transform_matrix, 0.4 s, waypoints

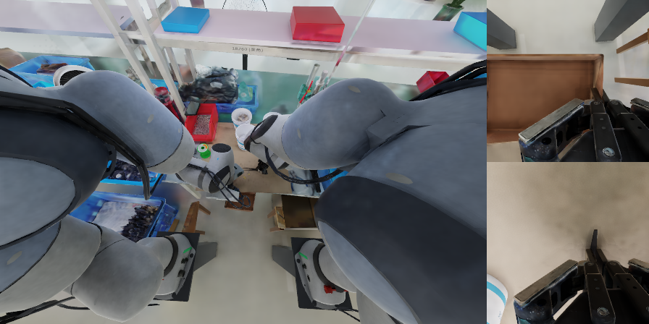R 406 -63 22, 0 30 -95, -100 1 1, 8. L 243 102 -18, -30 2 -95, 7 100 0, 4. Camera 66 4 710, 48 2 -87, 4 -100 -1
right matrix: -0.013 -1.000 -0.003 0.406 -0.954 0.011 0.299 -0.063 -0.299 0.006 -0.954 0.022; gripper: 0.008
left matrix: -0.953 0.068 -0.296 0.243 0.064 0.998 0.023 0.102 0.297 0.003 -0.955 -0.018; gripper: 0.004

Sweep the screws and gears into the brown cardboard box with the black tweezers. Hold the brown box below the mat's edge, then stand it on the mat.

right matrix: -0.012 -1.000 0.000 0.381 -0.956 0.011 0.293 -0.064 -0.293 0.004 -0.956 0.022; gripper: 0.000
left matrix: -0.953 0.068 -0.294 0.244 0.065 0.998 0.019 0.103 0.295 -0.001 -0.955 -0.018; gripper: 0.000
